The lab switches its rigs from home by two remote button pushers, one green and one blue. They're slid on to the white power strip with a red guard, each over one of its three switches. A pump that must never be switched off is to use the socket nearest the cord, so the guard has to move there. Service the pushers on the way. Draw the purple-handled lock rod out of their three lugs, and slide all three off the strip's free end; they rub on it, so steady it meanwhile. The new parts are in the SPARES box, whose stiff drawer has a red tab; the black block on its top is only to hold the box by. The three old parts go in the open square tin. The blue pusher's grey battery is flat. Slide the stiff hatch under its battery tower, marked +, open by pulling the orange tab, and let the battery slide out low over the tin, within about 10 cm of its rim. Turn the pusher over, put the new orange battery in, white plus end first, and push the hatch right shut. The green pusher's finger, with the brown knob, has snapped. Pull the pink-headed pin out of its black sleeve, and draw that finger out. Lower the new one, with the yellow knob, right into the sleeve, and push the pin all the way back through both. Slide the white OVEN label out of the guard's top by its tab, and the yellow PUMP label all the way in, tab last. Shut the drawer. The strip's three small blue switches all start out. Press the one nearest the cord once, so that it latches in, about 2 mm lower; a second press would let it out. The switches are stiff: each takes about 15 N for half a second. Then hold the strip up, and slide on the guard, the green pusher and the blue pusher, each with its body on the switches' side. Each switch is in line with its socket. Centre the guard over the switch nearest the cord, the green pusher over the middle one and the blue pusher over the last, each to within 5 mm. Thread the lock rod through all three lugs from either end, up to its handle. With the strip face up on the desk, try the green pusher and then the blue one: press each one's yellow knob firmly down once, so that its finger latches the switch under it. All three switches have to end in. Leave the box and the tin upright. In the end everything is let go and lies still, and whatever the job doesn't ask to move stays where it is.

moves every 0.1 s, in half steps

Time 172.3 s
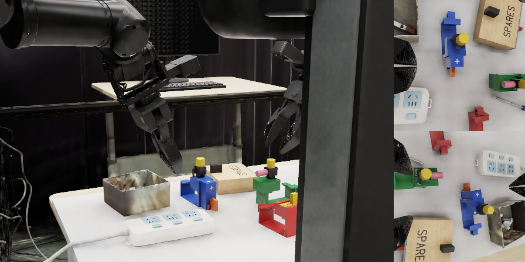C512 R542572518449583478460500592060e634477485 L488579490534592520546503411000e425490414

R518478373495488508500e553460460 L471544375489510517500
R518498371496488506500 L473544376487510517500
R518524371494488506500 L480536396489510513500
R518542375493486508500 L486528415491508509500
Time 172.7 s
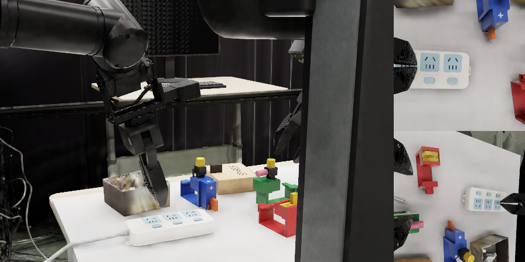C512 R544572493446579471452499588060e642472478 L482587468524596512540501408000e422487406

R519554387494488506500 L492516447496504506500
R517556405496492504500 L500508470
R511540435498496504500 L503502490
R509528455498498502500 L504500496
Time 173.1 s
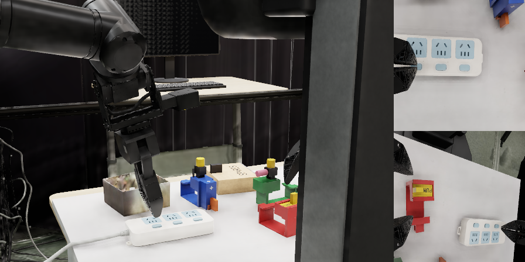C512 R547581477446577466447500585060e642474474 L480589463522597510540500408000e421487404

R503514482 L506498500
R501504492 L506498500
L506498500
L506498500
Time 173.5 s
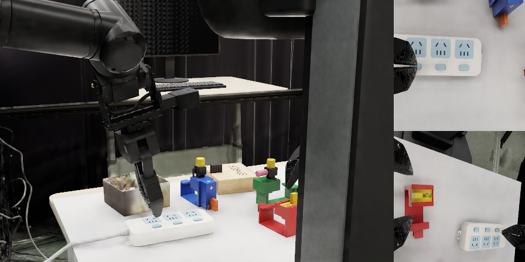C512 R547582475446577466447500585060e642474473 L480588463522597510539500408000e421487404

hold
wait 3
L500504500498502500500
L500508500
L498516502
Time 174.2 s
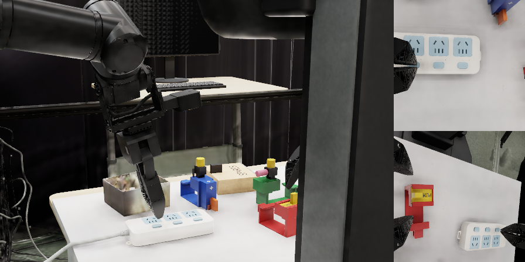C512 R547582475446577466447500585060e642474473 L481589463523597509538500408000e421487404

L498520500
L496520496
L497518492
L495514492
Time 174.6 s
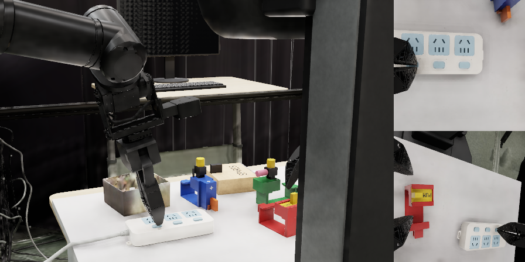C512 R547582475446577466447500585060e642474473 L481592462523597509538500408000e422488404

L495512490
L493512487
L491512485
L491510485
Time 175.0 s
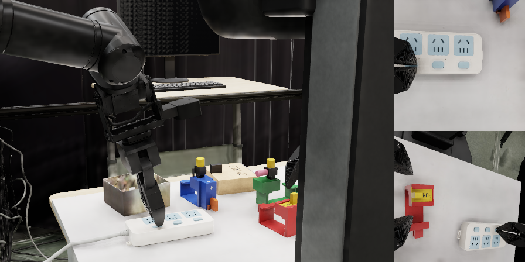C512 R547582475446577466447500585060e642474473 L481593462523597510538501407000e422488404

L491510485
L491510485
L491510485
L491510485
L491510485
L491510485
L491510485
L491510485
L491510485
L491510485
L491510485
L491510485
L491510485
L491510485
L491510485
L491510485
L491510485
L491510485
L493506489
L494504494
L496494496
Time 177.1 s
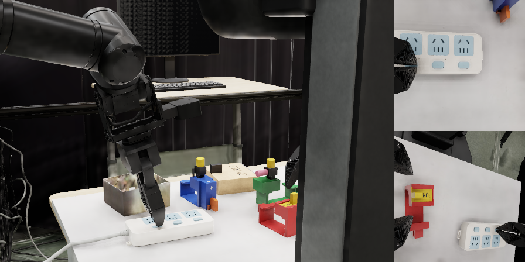C512 R547582475446577466447500585060e642474473 L481593462523597510538500408000e422488404

L496486500
L500482506
L497482508
L498488506
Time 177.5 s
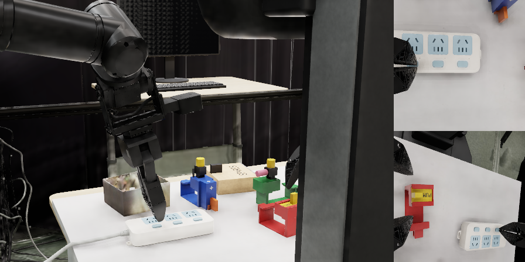C512 R547582475446577466447500585060e642474473 L482590462523597509538499408000e422487404

L496494504
L496498502
L496500502
L494500502
L496500502
L496500502
L496500502
L496500502
L496500502
L496500502
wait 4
L498502500
L498504500
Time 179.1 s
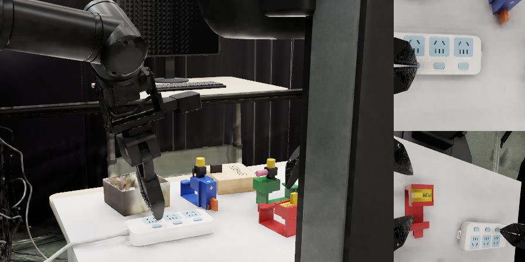C512 R547582475446577466447500585060e642474473 L481590463522597509538500408000e422487405

L498510500
L500512500500498500500
L500514500
L504512498
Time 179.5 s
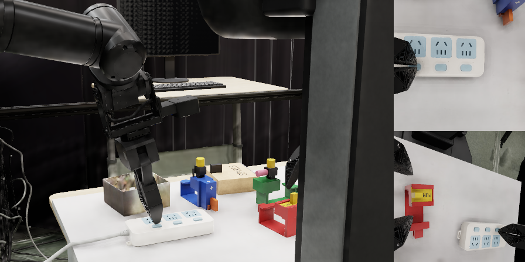C512 R547582475446577466447500585060e642474473 L480592463522597509539500408000e422488404

L502510496
L502508494
L501510488
L499512484
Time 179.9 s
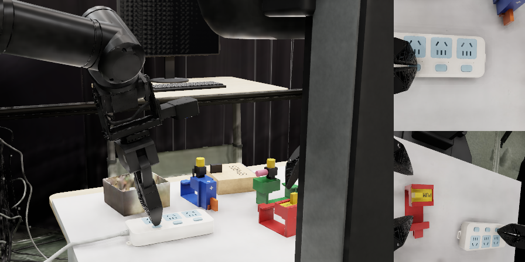C512 R547582475446577466447500585060e642474473 L480593463522597510539501408000e422488404

L499512482
L498512480
L498512480
L498512478
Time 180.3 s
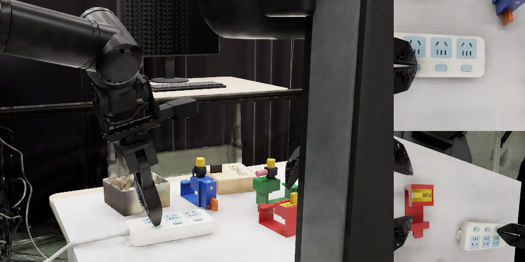C512 R547582475446577466447500585060e642474473 L480593463523597511539501408000e422487403

L498512480
L498512480
L498512480
L498512480
L498512480
L498512480
L498512480
L498512480
L498512480
L498512480
L498512480
L498512480
L498512480
L498512480
L498512480
L498512480
L498512480
L499510482
L501506486
L503498492
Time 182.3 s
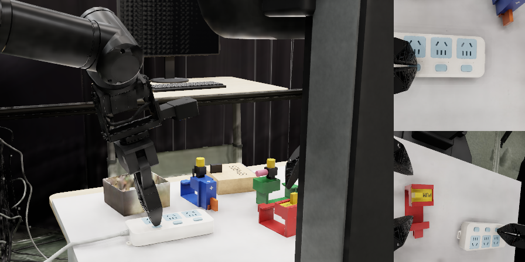C512 R547582475446577466447500585060e642474473 L480593463522597510539501408000e422487403

L504488496
L508482501
L509478509
L506486504
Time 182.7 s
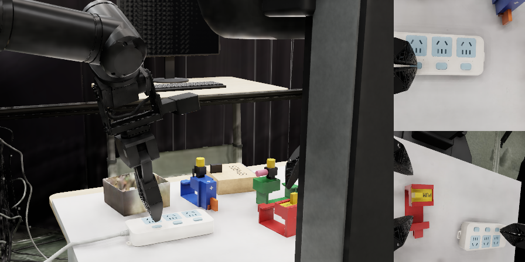C512 R547582475446577466447500585060e642474473 L480590462522597509539499408000e422487404

L504494504
hold
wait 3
L502496498500500500540
L502494498500500500540
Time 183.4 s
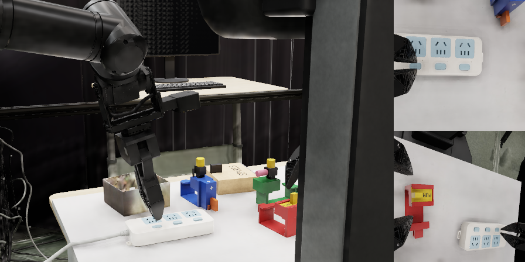C512 R547582475446577466447500585060e642474473 L481589463522597509539500408016e421487404

L496492500502500496540
L488492501505500492540
L472498498507500485540
L462506495510500477540
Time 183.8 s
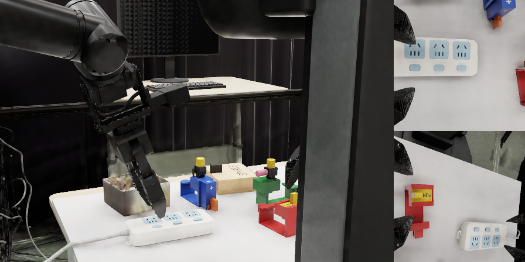C512 R547582475446577466447500585060e642475473 L479588463532594513538500408069e418482399

R496506498 L442516494512498473529
R492510495 L438520491512498471516
R487518491 L448528492510498477507
R483522489498498500500 L462534493507498483500
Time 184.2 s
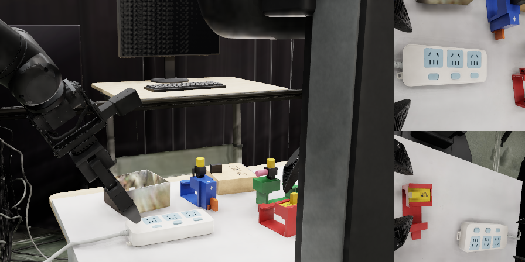C512 R545585474446577466447500585060e641477472 L470591463550584521538501408093e414476392

R479526486 L492538497503498490500
R479526490 L508540501
R483522491 L524532506
R488518493 L520528504
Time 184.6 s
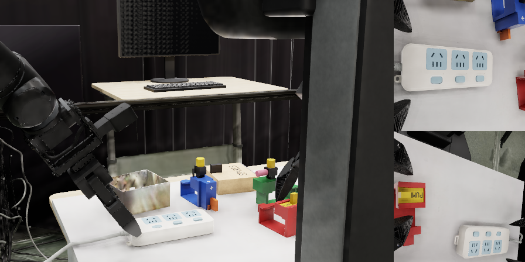C512 R542590471446576465447500584060e638482470 L471598464552583522539500408093e417480394

R492510495 L514520501
R496506498 L512514499
R500502500500500500460 L508510497
R500502500500500500460 L506506496
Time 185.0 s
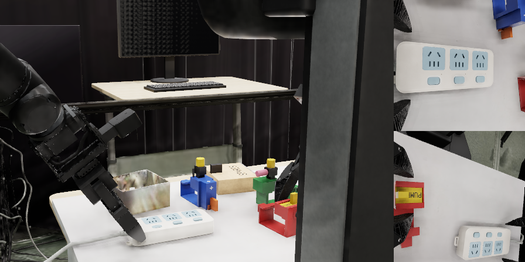C512 R541591471446576465447500585045e637483470 L473600465552583522539500408093e418483395

R500500500500500500460 L504504496500500498460
R500500500500500500463 L502502496500500498460
R500500500500500500463 L502502496500500500460
R500500500500500500463 L502502496500500500460
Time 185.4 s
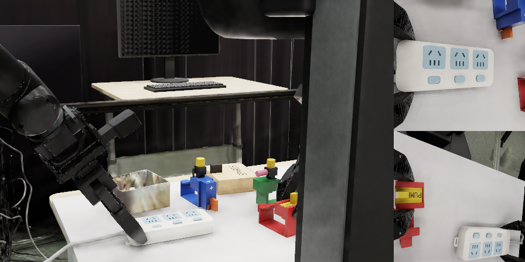C512 R541591471446576465447500585038e637483470 L473600465552582522539500408069e418483395

L504502496500500500460
L502502496500500500460
L502502496500500500460
L502502496
L504502496
L504502496
L502502496
L502502496
L502502496
L502502496
L502502496
L502500496
L502500496
L502502496
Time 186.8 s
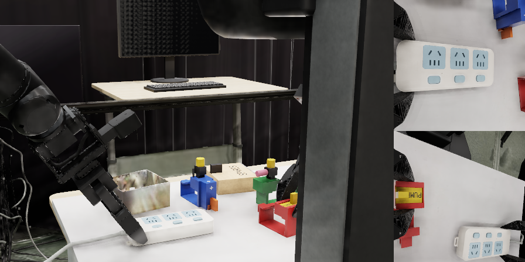C512 R541591471446576465447500585038e637483470 L473600465552582523539500408069e418483395

L502502498
hold
R496496500 L502498498
R494492502 L502496498
R472488504500504500490 L502490498
R449484508500508500490 L502484498
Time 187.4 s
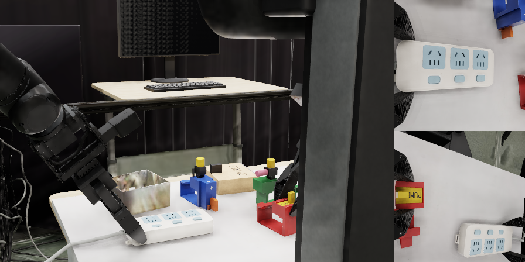C512 R539590472446577467449501586038e636485469 L472599464552583522539500408069e418482395

R411482511500514502490 L504482500
R388486516500518502490 L504482502
R391488512500514504490 L502488504
R405492507500510504490 L502492506
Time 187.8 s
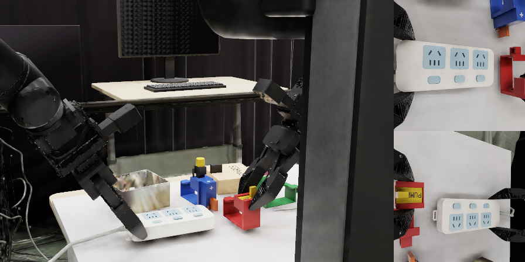C512 R521588474443577473458501591038e628493467 L473597464552583522539500408069e417481394

R440498503500506502490 L502494504
R464498497 L502494504
R486502499 L502496506
R492500499 L502496506
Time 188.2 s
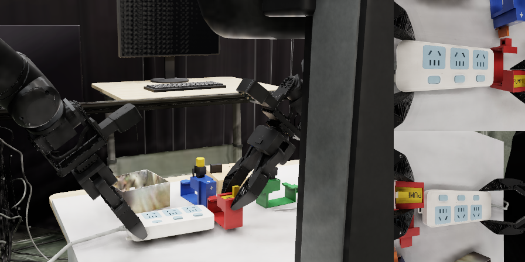C512 R513588475441577474460501592038e623497466 L473597464552583522539500408069e417481394

L502496506
L502496506
L502496506
L502496504
L500496502
L500498502
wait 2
R500500500500502500490
R498500498
R496500496
R494500496502500502490
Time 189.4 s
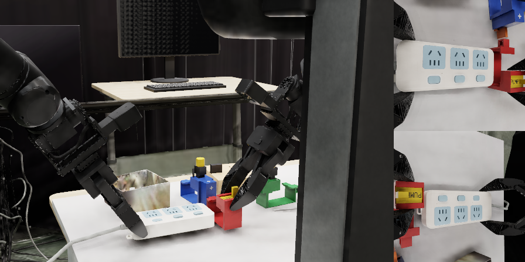C512 R512588475441577475461500592038e622497466 L473597464552582522539500408069e417481394

R494500494
R493502491
R489502491500502502490
R486502493
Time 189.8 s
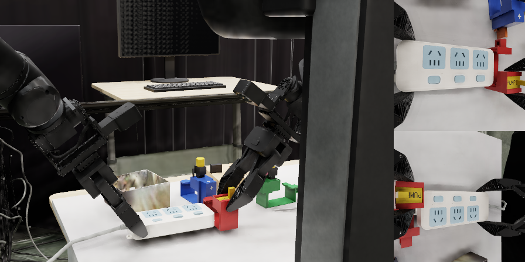C512 R510588473440576475461499592038e621498465 L473597464552582522539500408069e417481394

R487502491
R485500491
R482498495
R482498497
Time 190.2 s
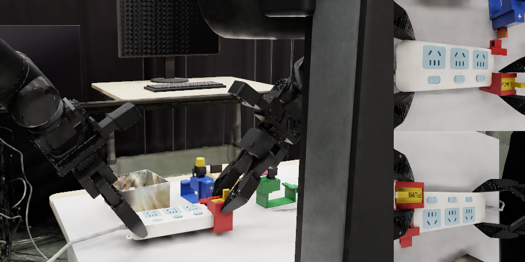C512 R508589472440576475461500592038e620499464 L473597464552582522539500408069e417481394

R481498493
R479498490
R475498488
R475500488
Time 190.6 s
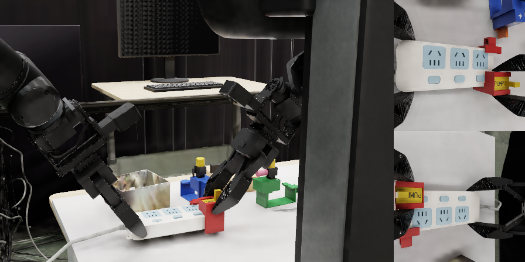C512 R503588470440576476461499592038e616501464 L473597464552583522539500408069e417480394

R471500486
R467498483
R461498481
R457498481
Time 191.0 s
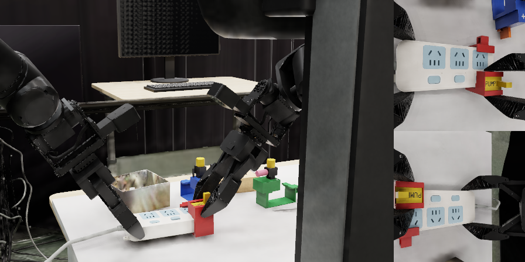C512 R497589468441577476462499592038e611504463 L472597464551583522540500408069e417480394

R452494476 L508496503
R454494476 L508496503
R459500481
R457500481
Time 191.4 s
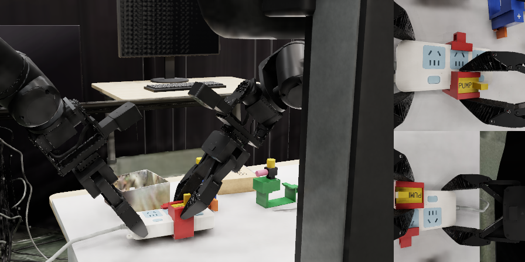C512 R488588464440576475461499592038e604507462 L473597464552582522539500408069e417480394

R459500481
R463498481
R469500486
R473500486
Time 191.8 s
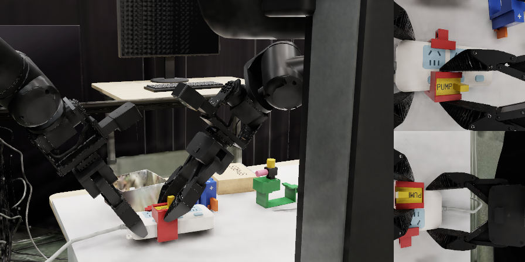C512 R481588461440576475461499592038e599508461 L473597464552582522539500408069e417480394

R481500491
R488500493
R494500496
R496500496
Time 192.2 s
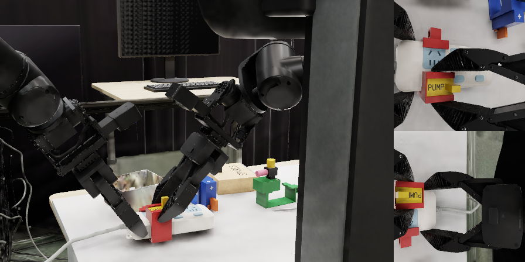C512 R479588460440576475461499592038e596509460 L473597464552582522539500408069e417480394

hold
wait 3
R500500498500500500523
R500500498500500500523
R500500500500500500521
